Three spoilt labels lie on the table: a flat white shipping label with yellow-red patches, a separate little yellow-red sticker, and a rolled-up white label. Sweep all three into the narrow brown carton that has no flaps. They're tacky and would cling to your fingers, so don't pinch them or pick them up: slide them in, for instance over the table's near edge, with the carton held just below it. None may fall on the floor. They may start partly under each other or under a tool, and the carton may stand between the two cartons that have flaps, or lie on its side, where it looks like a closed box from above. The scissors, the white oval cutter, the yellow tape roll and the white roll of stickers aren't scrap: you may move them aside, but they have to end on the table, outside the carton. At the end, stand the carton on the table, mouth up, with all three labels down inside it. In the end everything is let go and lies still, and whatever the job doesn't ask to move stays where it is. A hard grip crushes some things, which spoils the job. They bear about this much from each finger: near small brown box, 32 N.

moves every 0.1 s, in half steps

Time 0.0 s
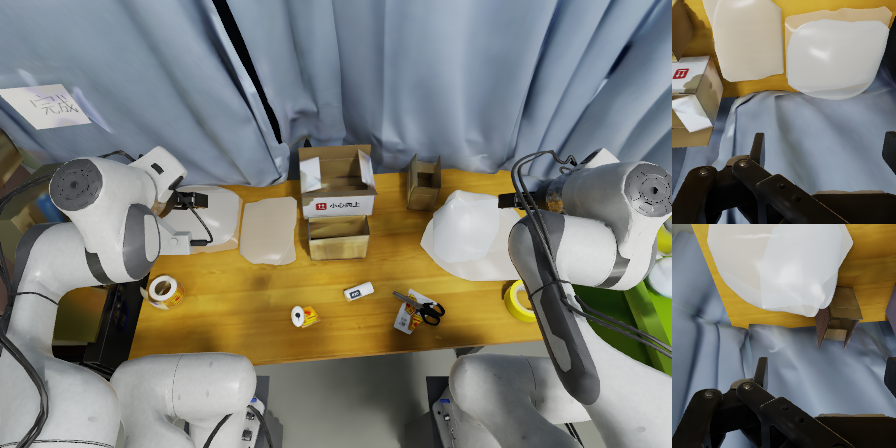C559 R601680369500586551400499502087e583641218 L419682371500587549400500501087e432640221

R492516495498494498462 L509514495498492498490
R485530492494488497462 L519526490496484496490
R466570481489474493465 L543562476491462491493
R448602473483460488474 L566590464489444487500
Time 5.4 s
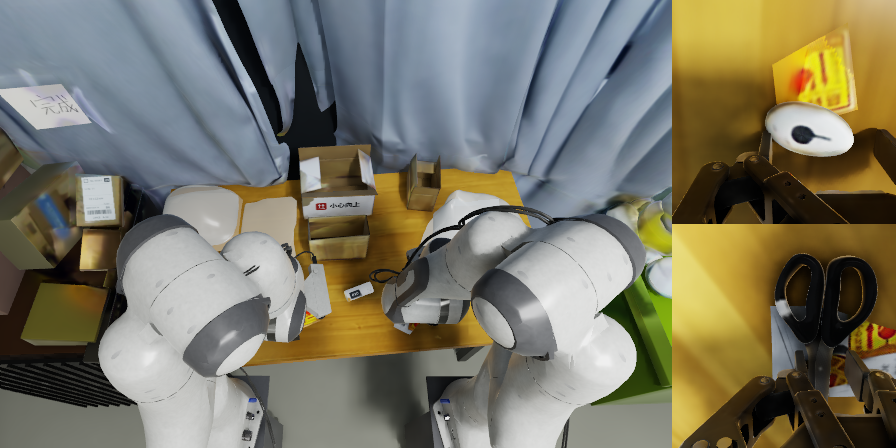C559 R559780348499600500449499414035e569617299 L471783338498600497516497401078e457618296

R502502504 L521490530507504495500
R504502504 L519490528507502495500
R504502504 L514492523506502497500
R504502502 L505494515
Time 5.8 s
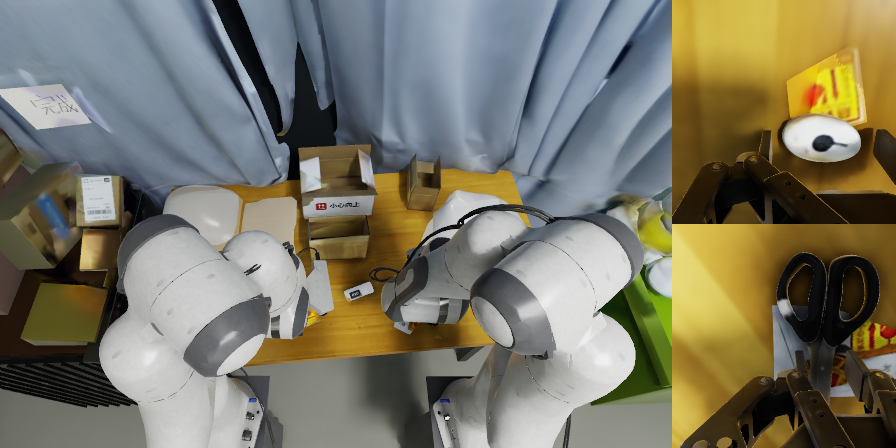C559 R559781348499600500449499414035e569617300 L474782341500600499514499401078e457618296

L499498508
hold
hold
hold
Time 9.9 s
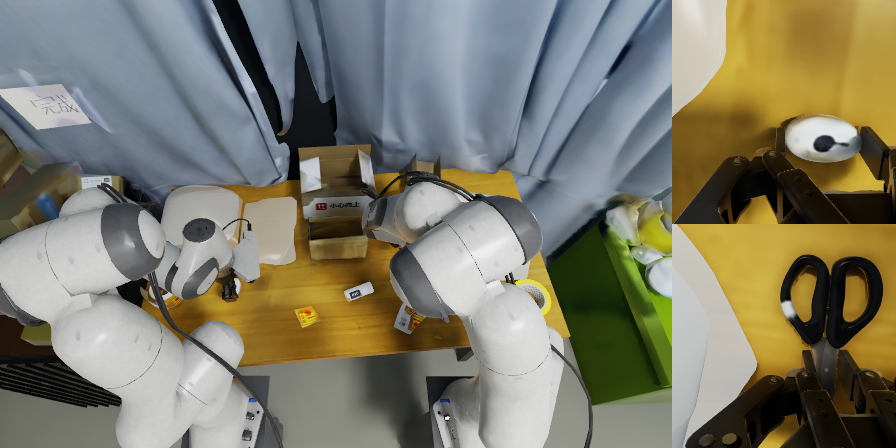C559 R555781394500600501402500480024e547631315 L427781362501600501514501401058e416619309

R496498498 L499504492
R498496498
hold
L498496502
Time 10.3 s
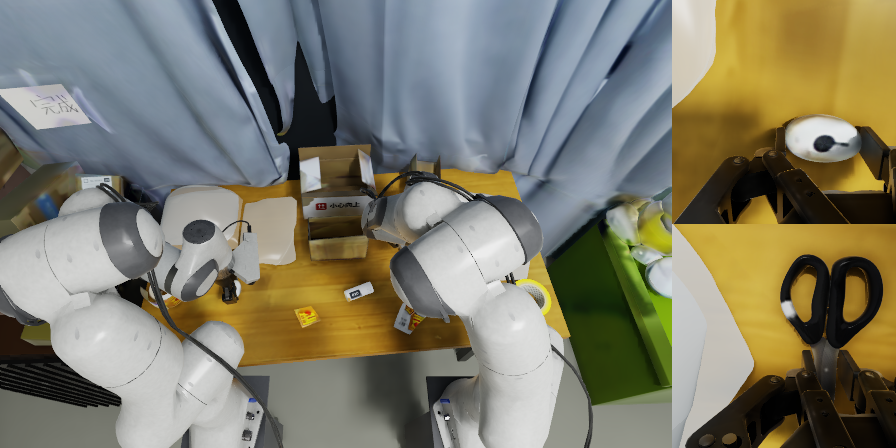C559 R555781394500600500402500480024e547631315 L427782362501600500515500401058e416620309

L498496502
L498496502
R504500496 L498496502
R504500496 L498496502
R504502496 L498496502
R502502496 L498496502
R502502496 L498496502
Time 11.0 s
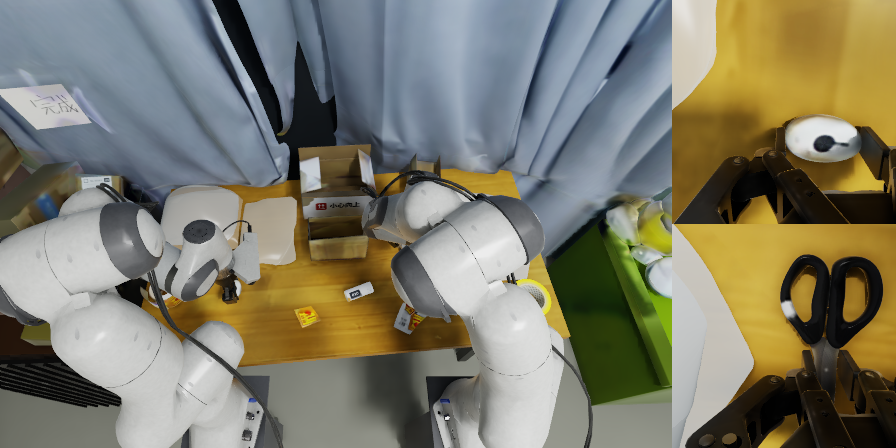C559 R555780394499600500402499480024e548631315 L427782362501600500515500401058e416620309

R502500496 L498498502
hold
hold
hold
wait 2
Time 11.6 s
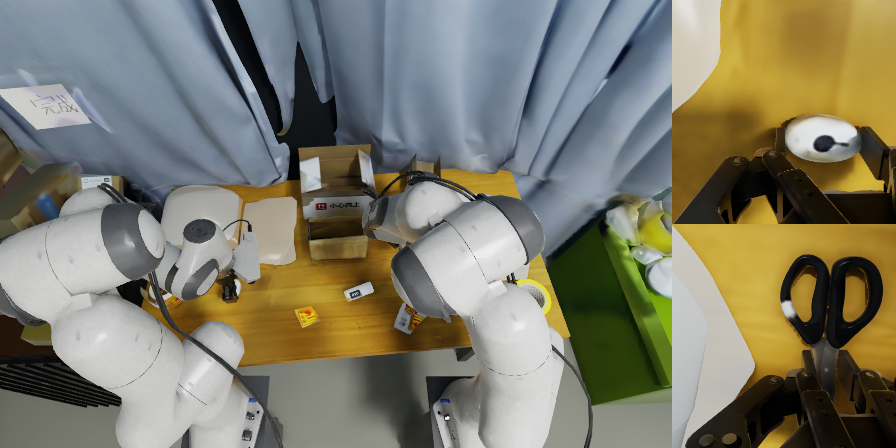C559 R555780394499600500402499481024e548631315 L427781362500600501514501401058e416619309

R500502500500498498521 L498502498498500502520
R500506500500498498521 L498502498498500500520
R500506500500498498521 L500502500500500500520
R500506500500500498514 L500502502500500500513
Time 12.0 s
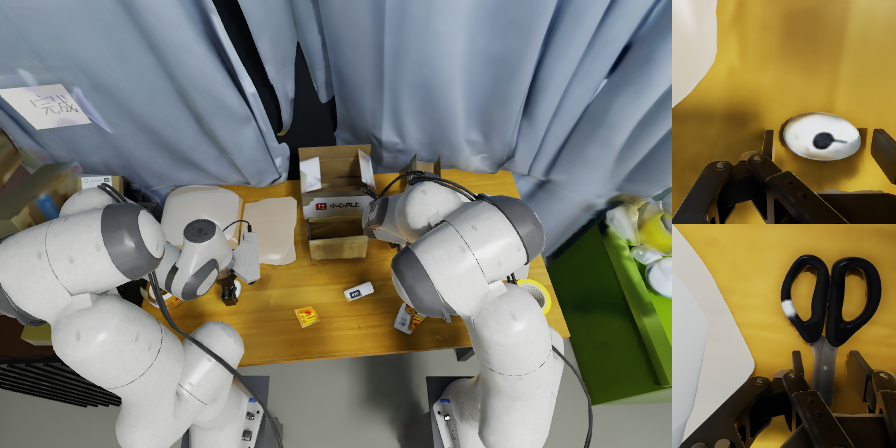C559 R555780394499600500402499480042e548631315 L427782362500600500515500401076e417619309

R500486500500500498505 L500484502
R500466500 L500464502
R498418500500484498474 L488420499500502502460
R493376493498470500475 L471384489500504504460e762470347
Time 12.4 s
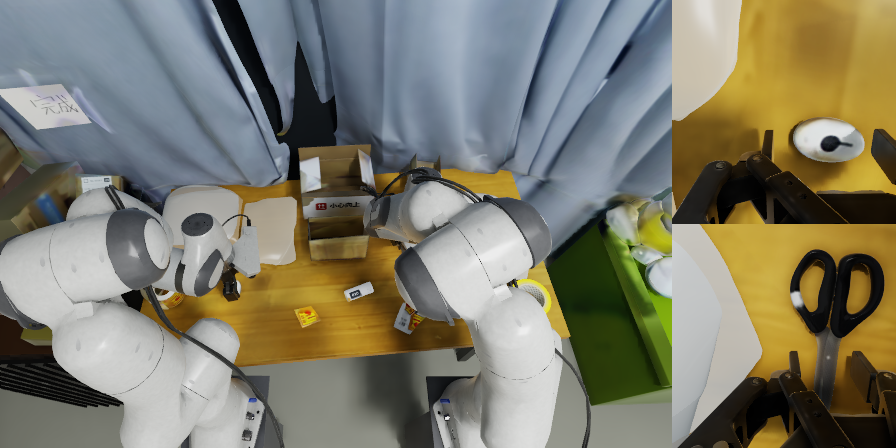C559 R556775395502600501404502474039e551628312 L428778364503600499517498401070e422617305

R481344488498450502476 L441364482501504508460e772482328
R472328479497438506485 L425344485503506506460e764496313
R454350477501430506494e710430432 L396356490510508503460e710500346
R438378478505428509500 L370376497514508501463e642502387
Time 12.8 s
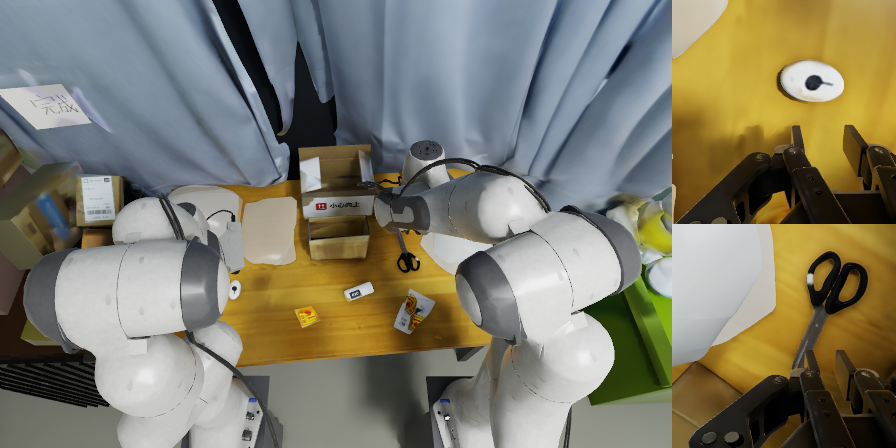C559 R554752396504600501418504442019e569618302 L417767360500600495518495402031e442615295

R419416486511426507500 L345412499514508501473e555502447
R410442495516424504500 L332458492508506499483
R401470504520420500500 L345496487503504494492
R396490512524418496500 L358518488499504492500
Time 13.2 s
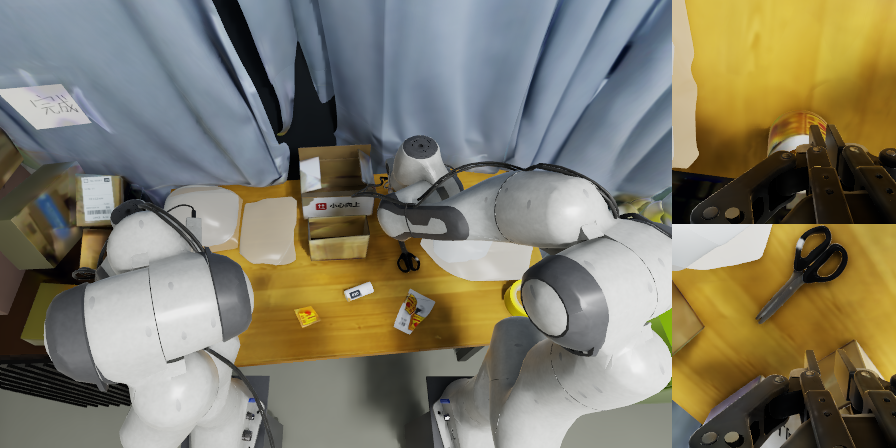C559 R541743394498600508446506416019e584615298 L393758358496600500516500401009e448615289

R394502520529418495500 L396524500499504490500
R393508524531418493500 L425524511501504492500
R403510529529424491500 L458522516503504492500
R411512529527430491500 L480516516505504494500
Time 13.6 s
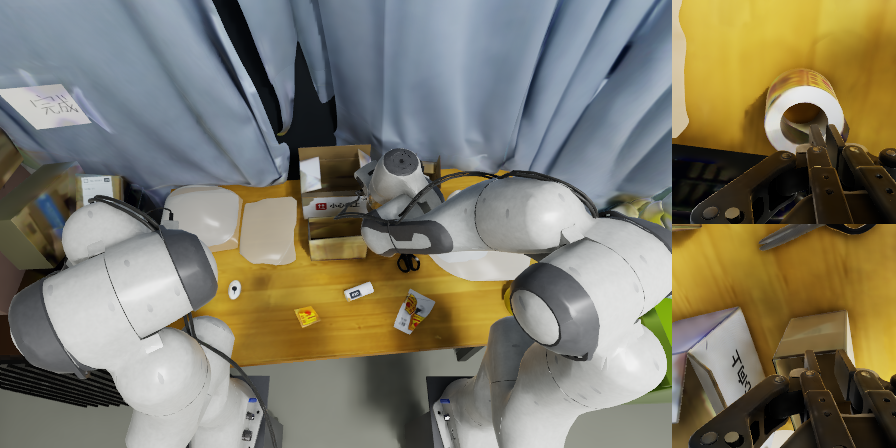C559 R526743394492598518485517403019e580615298 L382759357499600499516499401009e438614294

R431512529523448492500 L491514513
R449510527519462494500 L491510509
R469508525515478495500 L491510509
R480504524510488497500 L491510507
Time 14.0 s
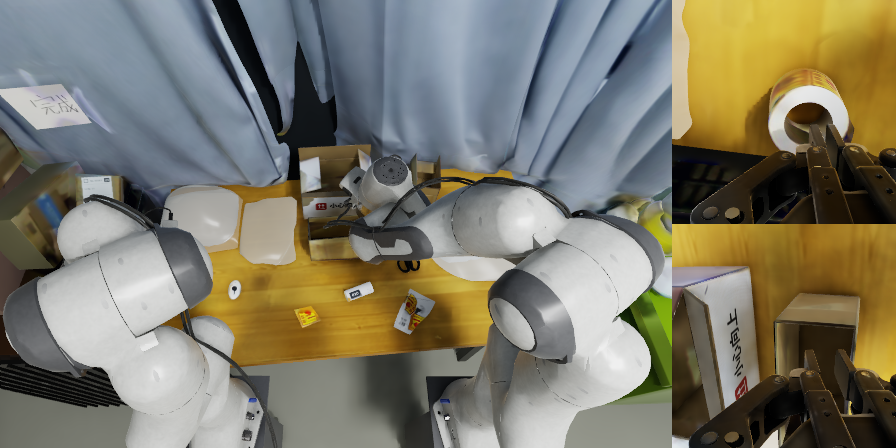C559 R520744395490597523504523403019e574616298 L381760358499600499515500401009e437614294

R486500521508496497500 L493510507
R486500519506498499500 L495508506
R486500519506500499500 L498504504
R486500519506500499500
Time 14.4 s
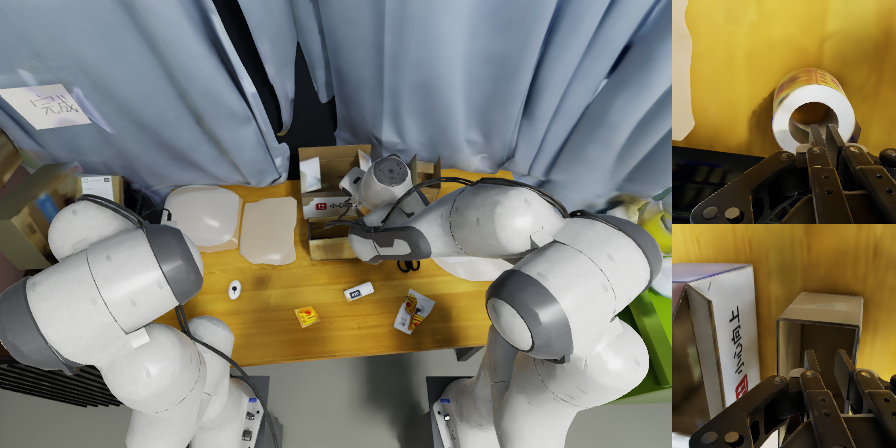C559 R520744396490597524506524403019e573616298 L381761359500600501514500401009e434614295

R488500517506500499500
R491500513
R493500509
R497500506
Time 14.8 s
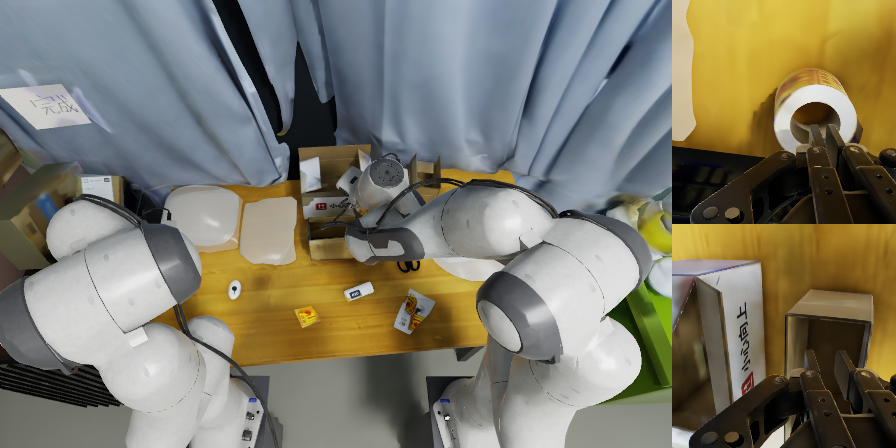C559 R518744398490596526506527404019e570616298 L381761359501600501514501401009e433614295

hold
hold
hold
hold
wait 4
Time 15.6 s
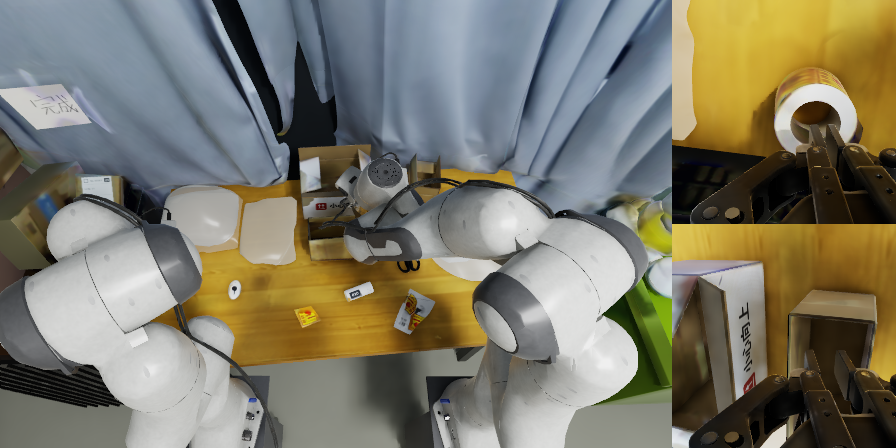C559 R518744398491596526506527404019e570616298 L380761359500600501514501401009e433614295

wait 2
L502502496
L502502496
L502502496
hold
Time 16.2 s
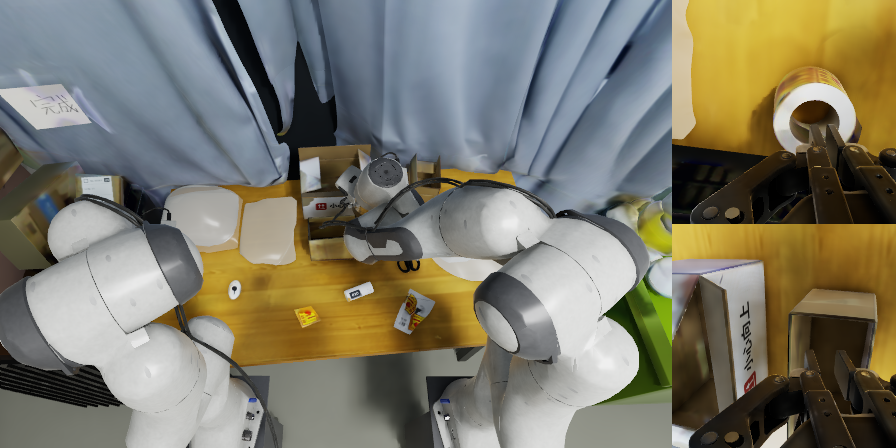C559 R518744398490596526506527404019e570616298 L380761359500600501514501401009e434614295

hold
R502502496
R502502496
R502502496
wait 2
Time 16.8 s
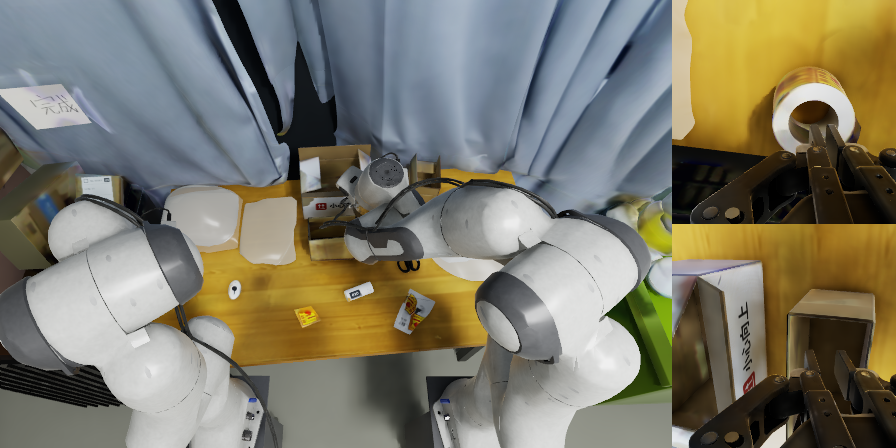C559 R518744398490596526506527404019e570616298 L380761359500600500514500401009e434614295

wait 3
R500516502 L498514504
R498530502 L495528508
R496560504 L495544508
R495586510 L495558512
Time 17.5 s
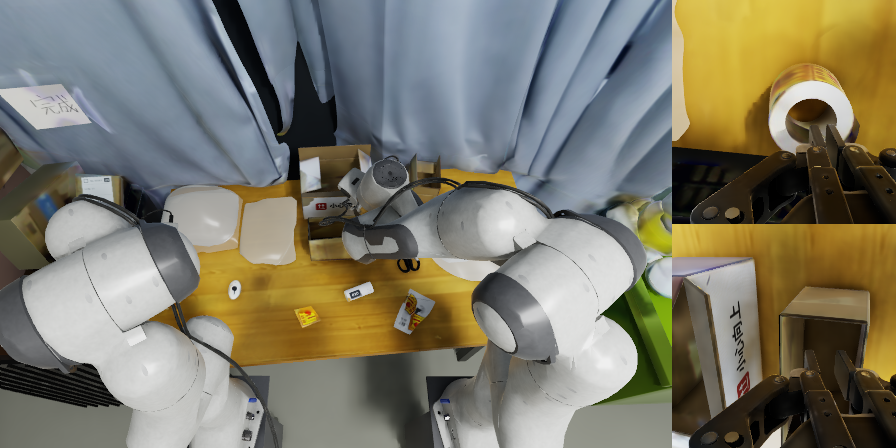C559 R518746397488596524505525403019e569617298 L380762358498600499512499401009e433614296

R511586511503500492500 L499568514502494496500
R529578511505500490500 L500572516505494494500
R548552501495508489500 L504566518507494493500
R559528488485514490500 L504556520507494493500
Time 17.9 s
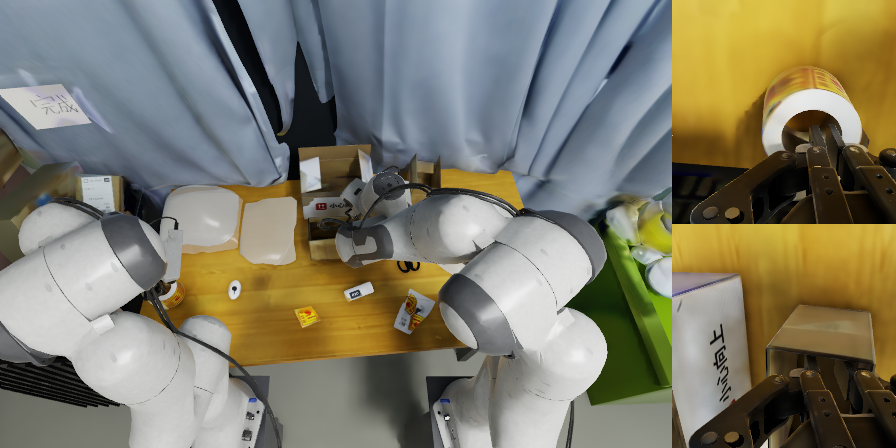C559 R522756396491597524504524403019e560620301 L380770357497600497512498401009e421616299

R563512472473524491500 L500540520507494493500
R566504458463530490500 L500528518505494492500
R555492453461532490500 L502520516505494492500
R545482454463530490500 L503516514505496494500
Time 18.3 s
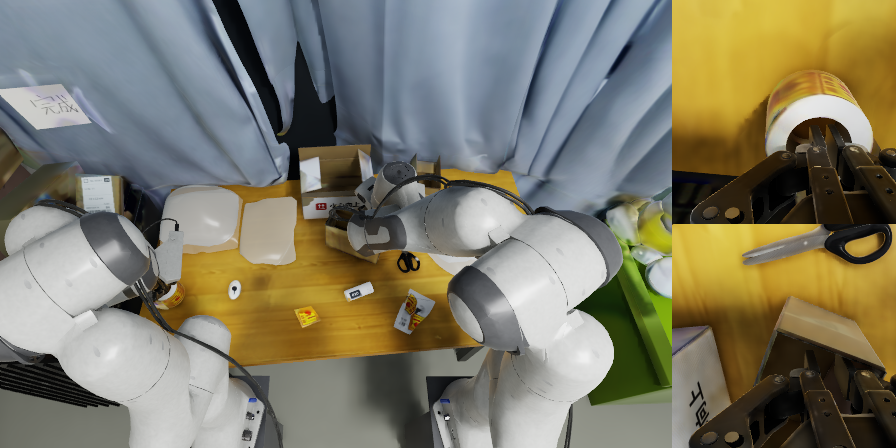C559 R532758392496599510495510401019e563619301 L380773358498600498513498401009e415617300

R515454473477522492500 L501512514504496496500
R489428489486514495500 L501512514504496496500
R478438498494508497540 L499510514504496496500
R478458498496506500540 L499508512
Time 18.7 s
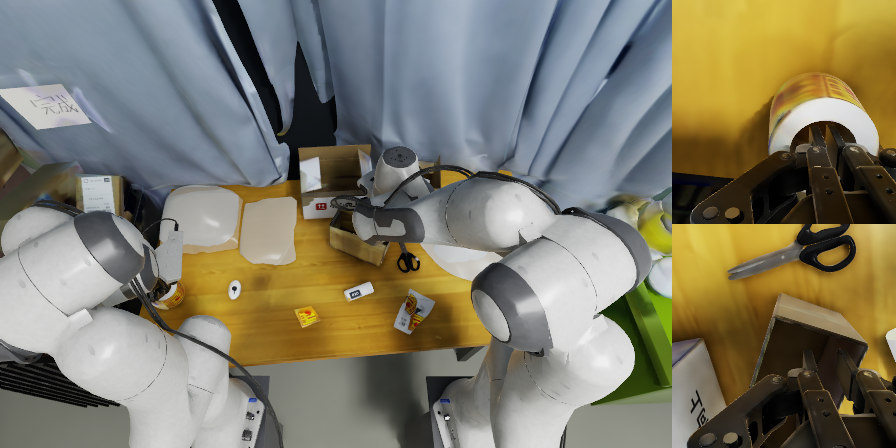C559 R534751389499600501488501401022e570617300 L380774358499600499514499401009e413617300

R488482499496506498540 L499504508
R496498500499506494540 L500502504
R496502500499506494540
R496502502499504494539
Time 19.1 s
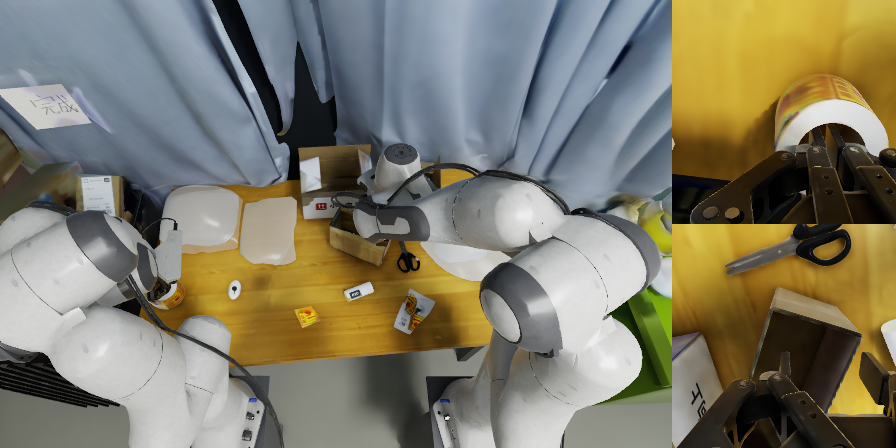C559 R533749389497600500487500401061e573616299 L380775360501600500515500401009e411618300

R498502502499504494531 L500496500
R498502502499504494522 L498496498
R498502502499504494513 L498496498
R498502504499504494505 L498496498
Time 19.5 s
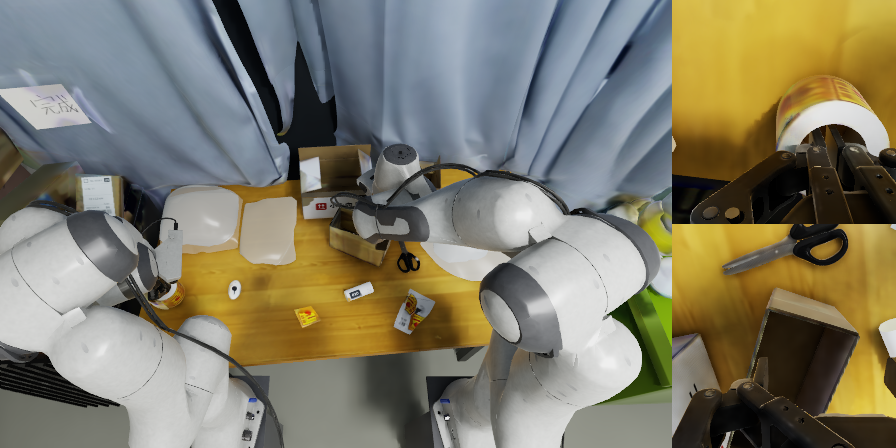C559 R533749388497600500486499401087e572616299 L380775360501600500514500401009e411618300

R499500506501504494500 L498496498
R501500508 L498496498
R501500506 L498496498
R502500504 L498496498
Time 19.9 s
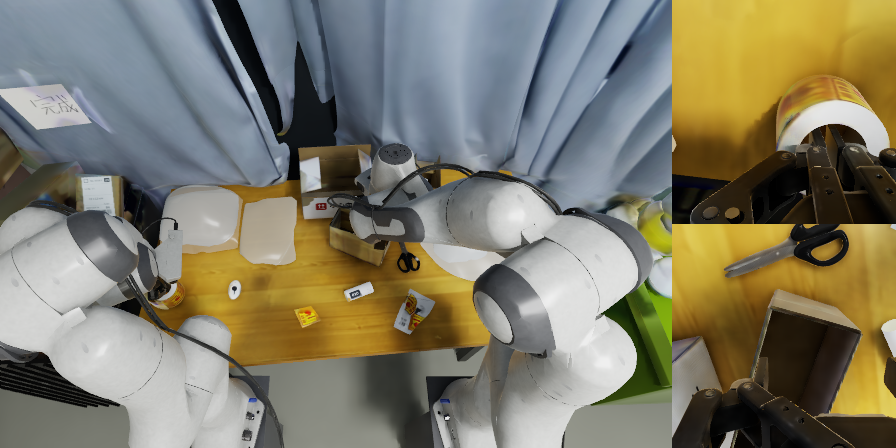C559 R532750389500600500485500401087e570617300 L380775360501600500514500401009e411618300

L498496498
L500498496
hold
L502500496
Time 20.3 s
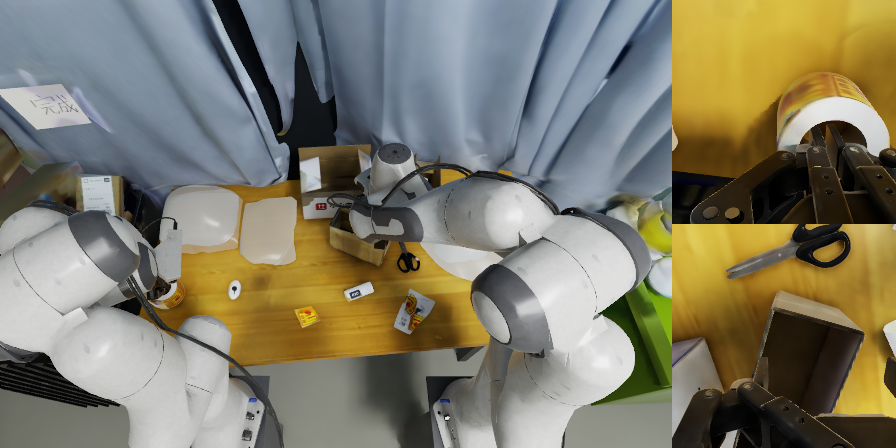C559 R533750389500600500485500401087e570617300 L379774360500600500514500401009e412618300

L502500496
L502500496
R502500500500506500500 L502500496
R506502503500514500500 L502502496
R511506507500530500500 L502502496
R517510512500542502500
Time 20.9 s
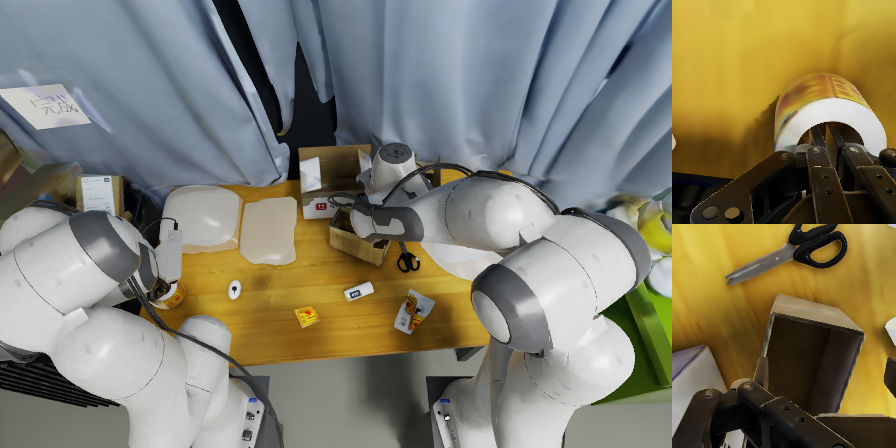C559 R534750390500600500476500403087e570617300 L380774360500600500514500401009e412618300

R517512512500540502500
R513512509500534502500
R507510509500522502500
R501508506500514502500
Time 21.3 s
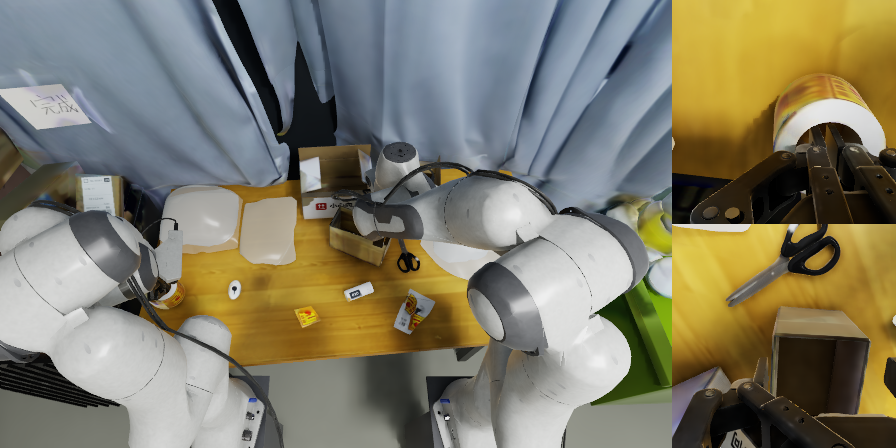C559 R536751390501600500462500407087e569617300 L380774359500600500514500401009e412618300

R497506506500508502500
R497504506
R497504506
R497504506
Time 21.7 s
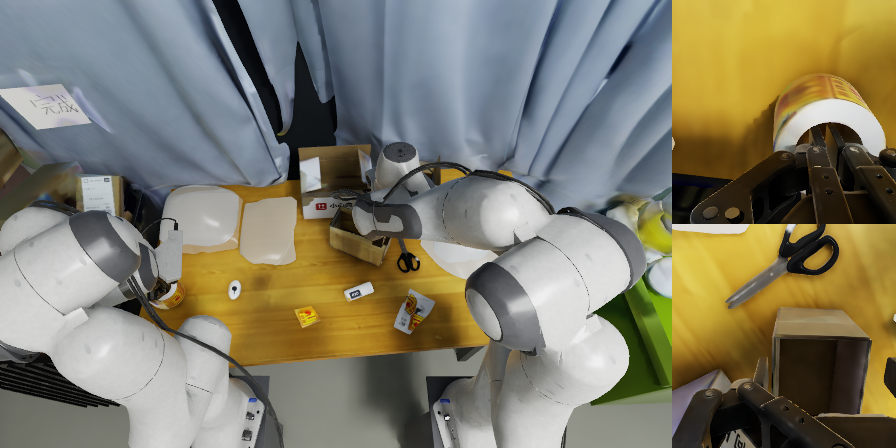C559 R536751390500600500460500408087e568617300 L380774359500600500514500401009e412618300

R498504504
R500504504
R500502504
hold
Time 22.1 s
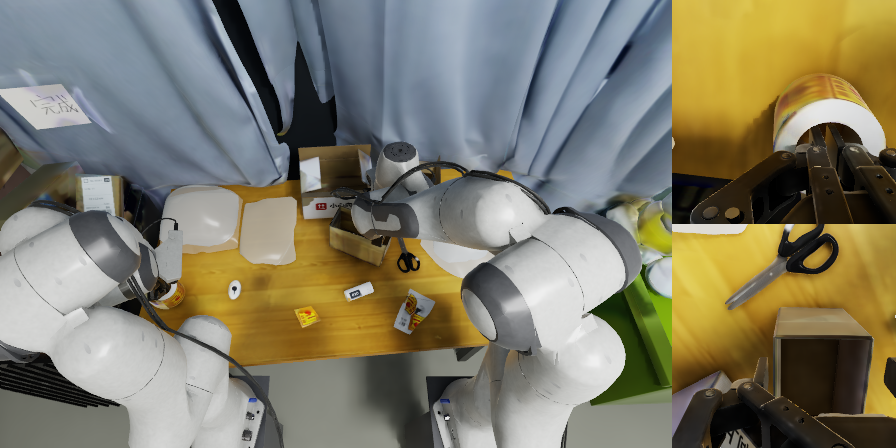C559 R536751391500600499458500409087e567617300 L380774359500600500514500401009e412618300

hold
hold
hold
hold
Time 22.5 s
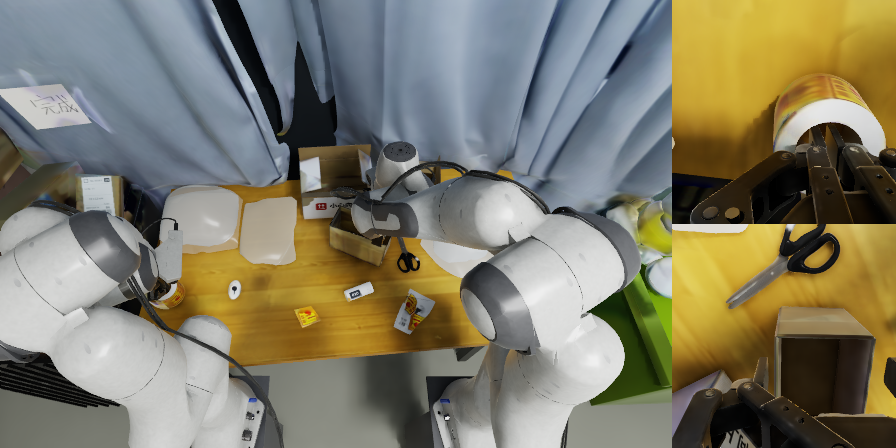C559 R536751391500600499459500409087e567617301 L380774359500600500514500401009e412618300

R500508500
R500514500
R500526500
R502534502
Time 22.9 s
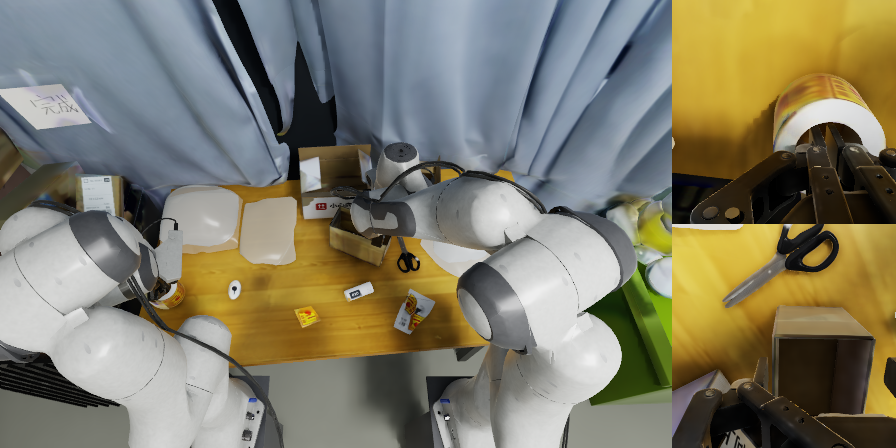C559 R535752391499600499459498409087e566618301 L380774359500600500514500401009e412618300

R502538502
R504540502
R506530503
R506520503
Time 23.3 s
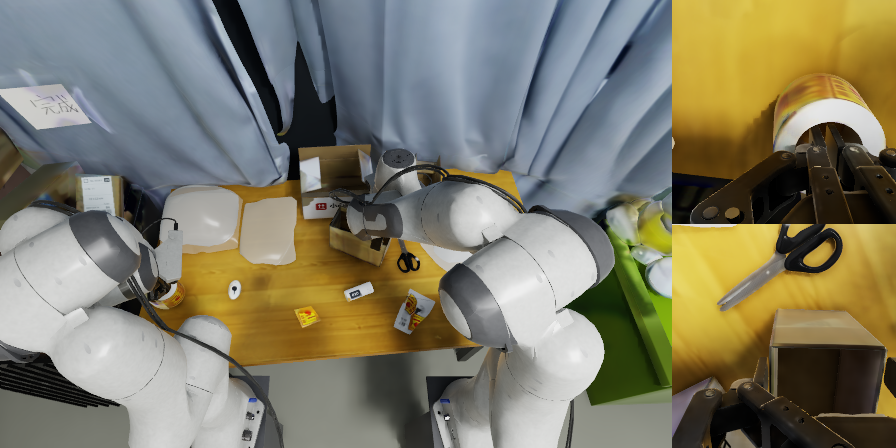C559 R535758391500600499460499409087e561620302 L380774359500600500514500401009e412618300

R504508504
R502502504
hold
hold
